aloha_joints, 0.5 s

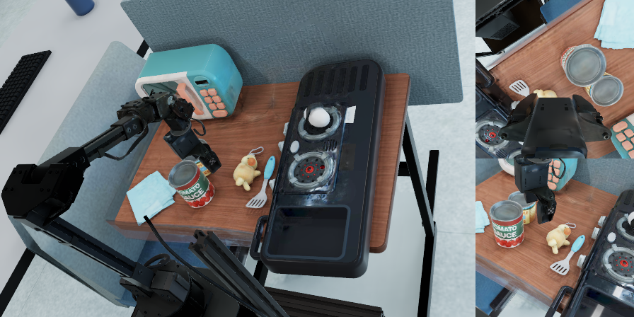R joints 4 -6 32 2 62 -149, 253 21 116, 1 3 -100, 48 88 3, 50. Camera -172 -512 743, 48 52 -71, 34 -85 -40
[0.064, -0.103, 0.564, 0.034, 1.074, -2.603, 0.99]

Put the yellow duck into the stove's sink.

[-0.044, 0.093, 0.541, 0.033, 0.903, -2.880, 1.00]
